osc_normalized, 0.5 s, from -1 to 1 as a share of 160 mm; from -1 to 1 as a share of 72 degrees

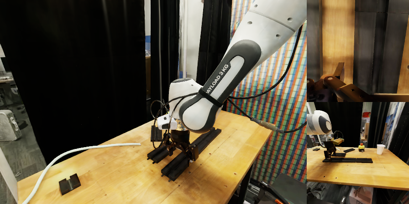R 453 126 25, 0 -1 -100, -98 -21 0, 83. Camera 87 483 477, 79 -51 -35, -56 -83 -4

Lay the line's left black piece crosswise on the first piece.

[-0.007, 0.002, -0.085, 0.000, 0.000, 0.000, -1.00]
